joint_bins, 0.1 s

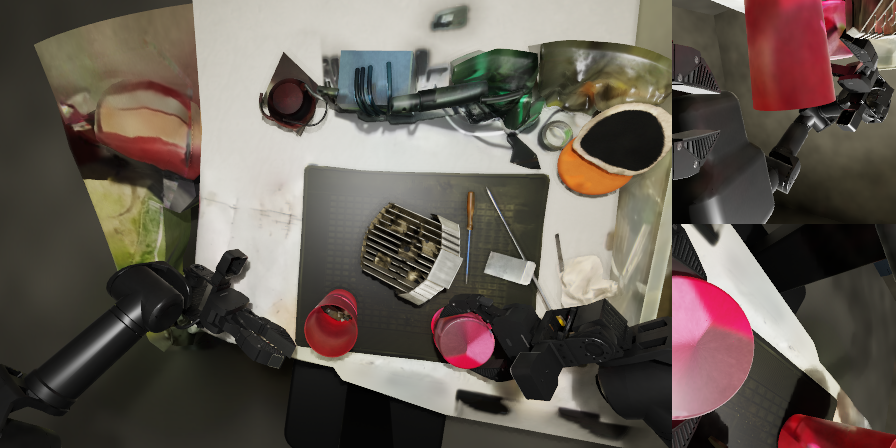R joints -24 -64 50 -116 -15 0 80, 225 -117 61, -48 54 -69, 78 62 -5, 108. L joints -21 78 -59 -101 82 45 -88, 176 200 160, -34 -92 19, -5 21 98, 36. Camera 453 75 713, -5 11 -99, 15 -98 -12

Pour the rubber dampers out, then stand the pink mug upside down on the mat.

126 126 126 129 124 127 131 255 128 128 128 128 128 128 128 85
